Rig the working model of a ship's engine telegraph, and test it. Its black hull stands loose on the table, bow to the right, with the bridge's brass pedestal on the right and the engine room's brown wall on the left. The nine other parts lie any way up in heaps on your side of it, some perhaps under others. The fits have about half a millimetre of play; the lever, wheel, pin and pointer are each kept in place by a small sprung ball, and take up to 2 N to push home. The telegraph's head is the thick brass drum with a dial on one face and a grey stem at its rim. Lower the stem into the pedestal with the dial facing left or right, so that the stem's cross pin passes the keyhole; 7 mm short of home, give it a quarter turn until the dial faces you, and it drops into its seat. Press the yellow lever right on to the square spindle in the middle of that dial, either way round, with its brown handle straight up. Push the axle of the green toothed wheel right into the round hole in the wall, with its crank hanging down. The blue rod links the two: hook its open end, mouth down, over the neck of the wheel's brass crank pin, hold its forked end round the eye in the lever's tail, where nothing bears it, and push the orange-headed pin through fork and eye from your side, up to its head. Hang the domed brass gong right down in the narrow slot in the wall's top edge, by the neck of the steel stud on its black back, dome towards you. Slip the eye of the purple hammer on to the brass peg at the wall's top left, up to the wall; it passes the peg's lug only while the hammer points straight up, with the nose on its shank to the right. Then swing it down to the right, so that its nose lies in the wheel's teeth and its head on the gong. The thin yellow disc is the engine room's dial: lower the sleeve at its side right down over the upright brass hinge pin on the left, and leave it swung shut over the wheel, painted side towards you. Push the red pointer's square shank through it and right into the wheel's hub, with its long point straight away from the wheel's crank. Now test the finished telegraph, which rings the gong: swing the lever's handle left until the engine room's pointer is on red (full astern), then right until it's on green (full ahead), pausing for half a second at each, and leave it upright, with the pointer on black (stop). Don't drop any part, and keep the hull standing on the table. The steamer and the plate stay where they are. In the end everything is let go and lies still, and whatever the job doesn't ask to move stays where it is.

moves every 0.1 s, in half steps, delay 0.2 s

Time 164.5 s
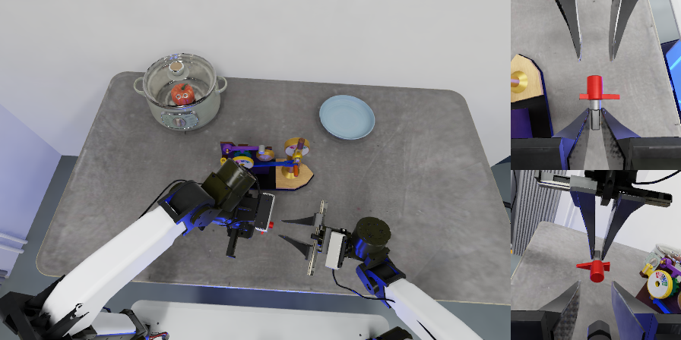C563 R515657294405514528522466591028 L504658296546588510477523405010

R482502507
R488502505
R488504507
R486504507
R490502505
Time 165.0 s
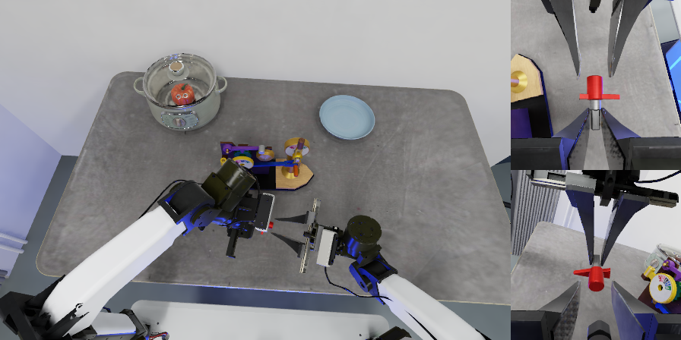C563 R512657295405514528522466591028 L504658296546588510477522405010

R492502504
R492502504
R494502502
hold
R498502502500500500472
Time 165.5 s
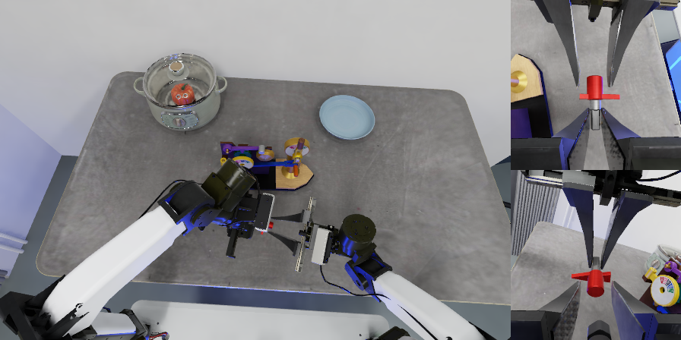C563 R510658295405514528522466591028 L504658296546588510477522405010

R500502502500500500472
R500502500500500500485
R500500500500502500485
R500500502500502500485
hold
hold
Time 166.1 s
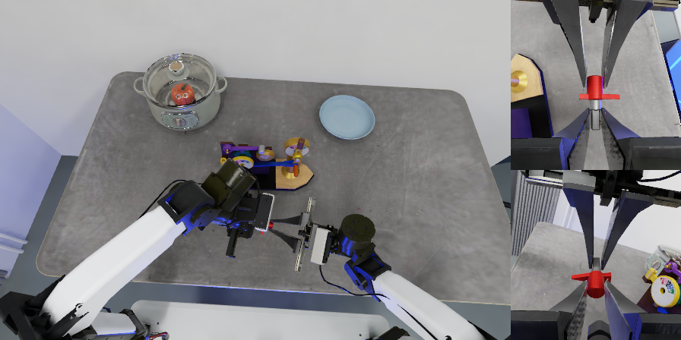C563 R510658295405514528522466591016 L504658296546588510477523405010

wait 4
L502500500500500500514
L500500500500500500509
L500500500500500500505
R500502496
R500500496 L488480499
L478462497
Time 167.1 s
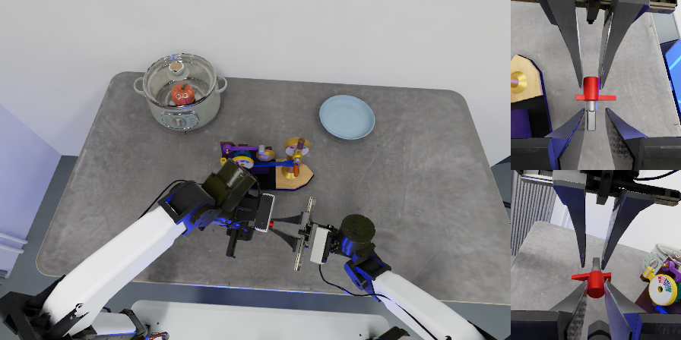C563 R510658296406514530524466591016 L504658296546588509477522405018

L471462521496490492540
L466474544491480484540
L467492562487472481540
L475502567489472477537
L488504545493482484524
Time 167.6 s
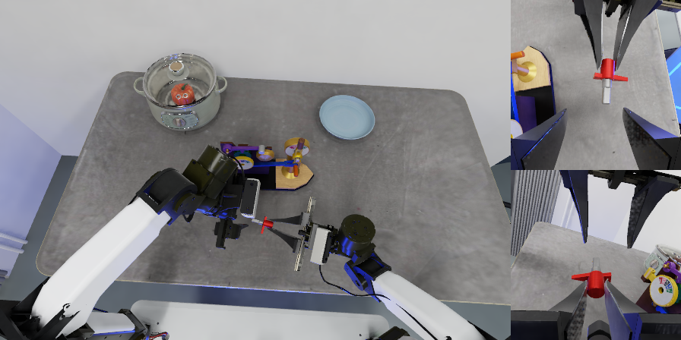C563 R510658296405514529523466591016 L497652303551585511489519402064

R493494512492504508490 L484504545493482484509
R483486525485508517490 L475506555491476480500
R487482523487508517490 L476506549493480484500
R489480525487512521490 L474504547495480482500
R485484527483514525490 L467502552493478478500
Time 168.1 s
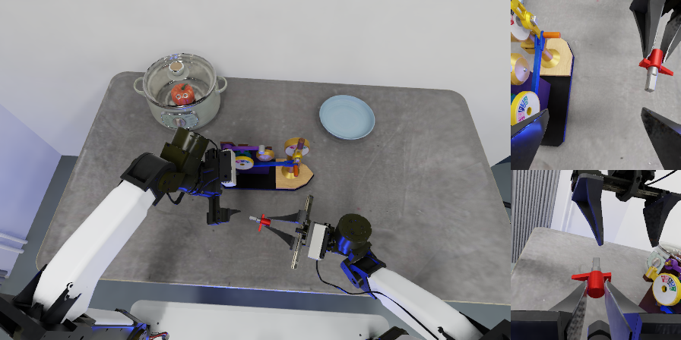C563 R508657299405509531528475593016 L491654316561578515510512401088

R489486525485514521490 L468504548495480482500
R491488522483512521490 L466502546495482482500
R489490525481514525490 L458502548495480480500
R491492522483512523490 L458504546497480482500
R491488522483514525490 L464502538497484484500
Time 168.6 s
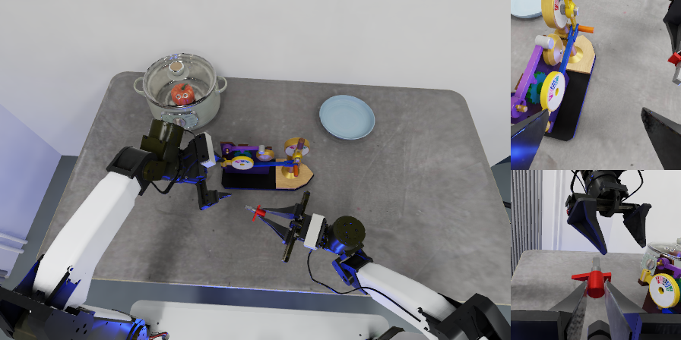C563 R505656303407500538538492592016 L482655326568570522526505404088

R487490527477516529490 L466500536497484484500
R488490531474520533490 L475500523499490490500
R490490531474520533490 L493500510500496496500
R490492531476520533490
R489494529476520535490
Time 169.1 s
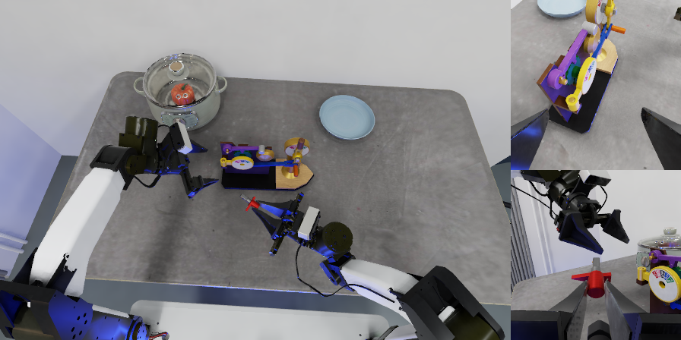C563 R501656309415488551548520585016 L476656332572564528536501407088

R491494528474520535490
R493494526474518535490
R493498526474518535490
R493504524474518533490
R495504524474520533490
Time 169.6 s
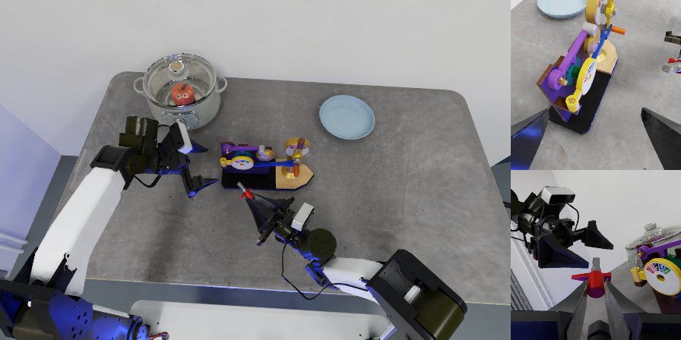C563 R498656314425481564550547573016 L476656332572564528536500407088

R495506524474520533490
R495508522474520533490
R497512522474518533490
R497512520474518533490
R497514520474518533490
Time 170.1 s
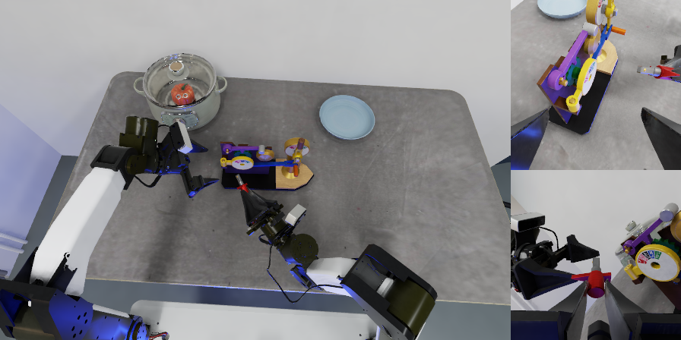C563 R496659319442479579542575551016 L476656332572564528536500407088

R497518518474518531490
R497524518472518531490
R497526518472518531490
R497528516471518529490
R499530514471518529490
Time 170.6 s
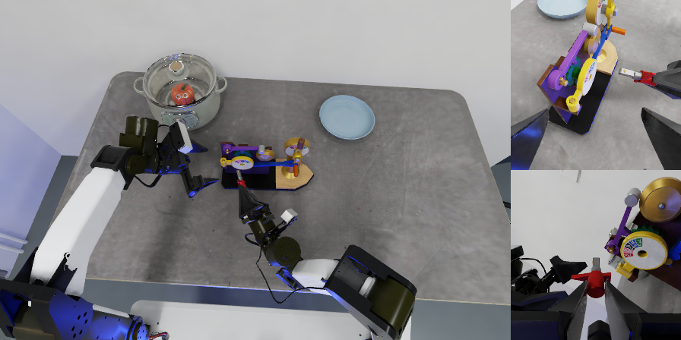C563 R494662323458483589526592529016 L476656332572564528536500407088

R499532512471518529490
R501536514471518529490
R501536514475516525490
R503532512481512519490
R503524512489508511490
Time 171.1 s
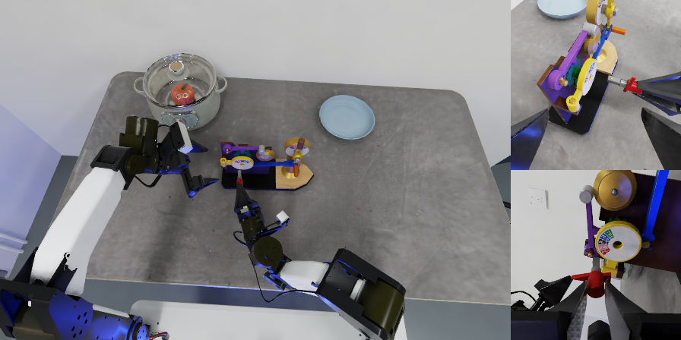C563 R493668325472493596507599509016 L476656332572564528536500407088

R503516514492506506490
R503514516494504502490
R505514518496504502490
R507516518496504502490
R505512514
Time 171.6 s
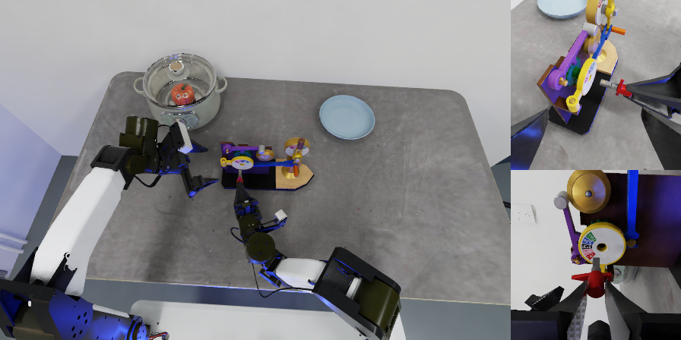C563 R493670328475497597500600503016 L476656332572564528536500407088

R502508508
R500508502
R500508502
R500508502
R500508502
R502506502
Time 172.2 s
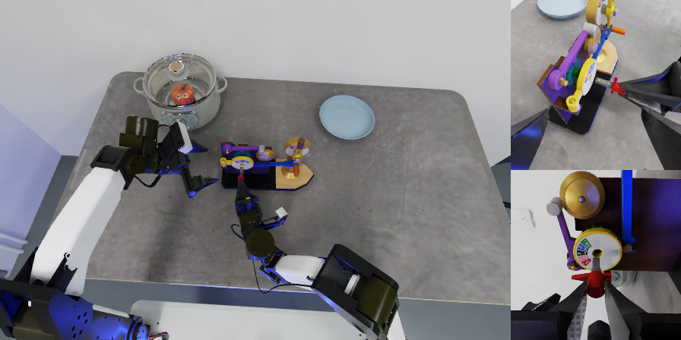C563 R494671329476498597499600502016 L476656332572564528536500407088

hold
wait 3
R500498502500502500490
R502498504500504500490
R502498504
hold
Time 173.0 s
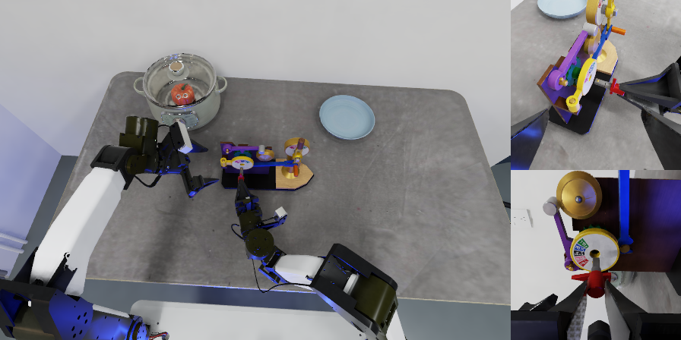C563 R494671330477498597500600502016 L476656332572564528536500407088

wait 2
R502500502
R502500504
R502500506
R501500510
R501500510
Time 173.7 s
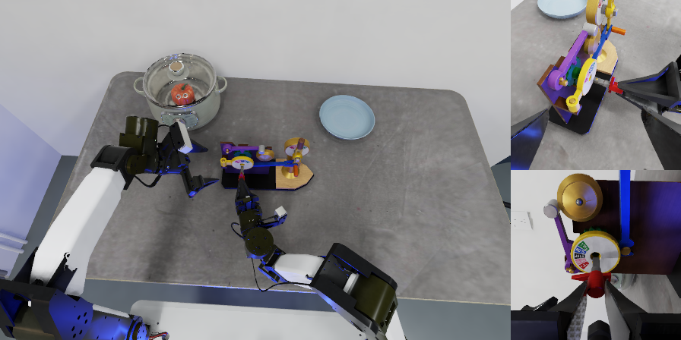C563 R494671331478498598500600502015 L476656332572564528536500407088

R500500506
R498500504
R500500506
R500500506
R500500508
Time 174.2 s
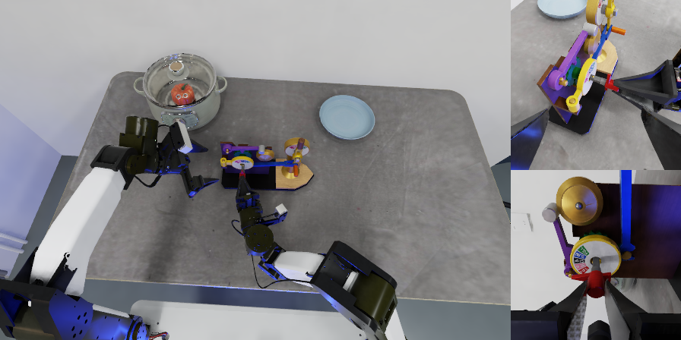C563 R495671332478498598500600502015 L476656332572564528536500407088

R500500508
R501498510
R503498510
R502498508
R500500506
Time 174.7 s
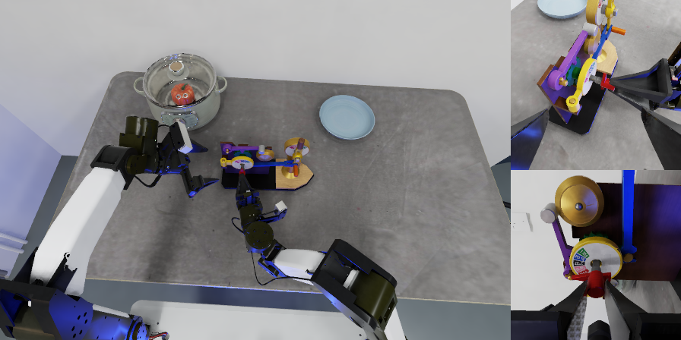C563 R495671334478498597500600502015 L476656332572564528536500407088

R500500506
R500498506
R502498508
R503500512
R503500516
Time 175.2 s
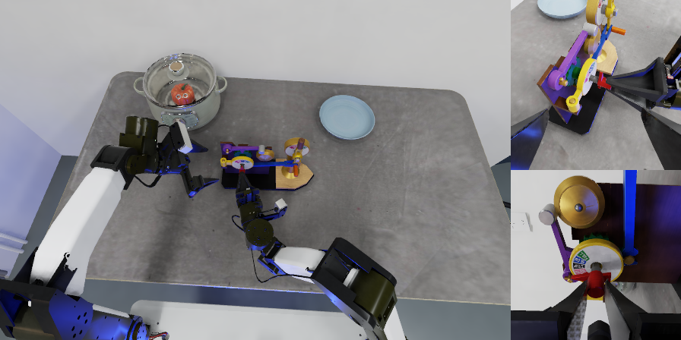C563 R494671335477498597500600502015 L476656332572564528536500407088

R503500512
R503500512
R503500514
R503500512
R502500508
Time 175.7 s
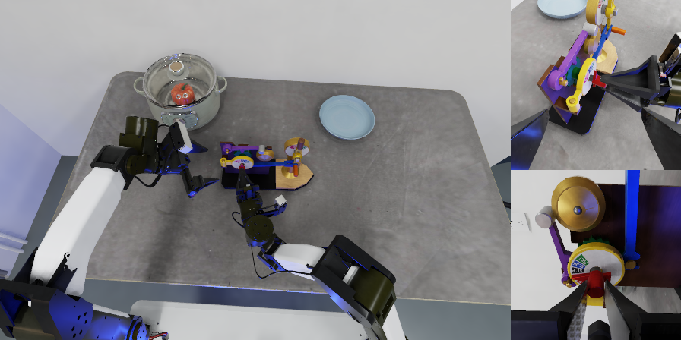C563 R494671338477498597500600502016 L476656332572564528536500407088

R504500506
R504498506
R506498506
R506500506
R506500506
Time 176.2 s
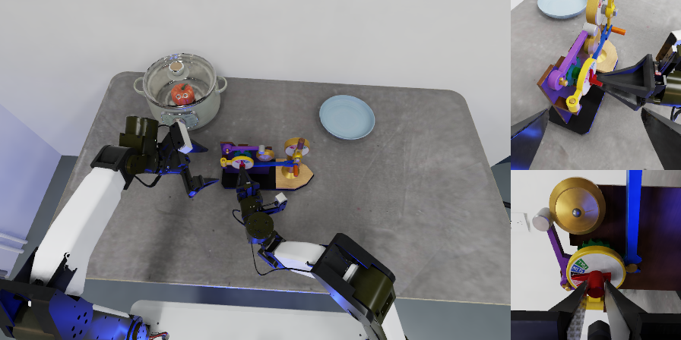C563 R495671339477498597500600502016 L476656332572564528536500407088

R506500506
R506500506
R506498506
R506500506
R506500504
R506500504
R504500504500502502514
R504500504500502500509
R504500502500502500506
R494502494
R499502472
R501502450500496498500
R520488455503500484500
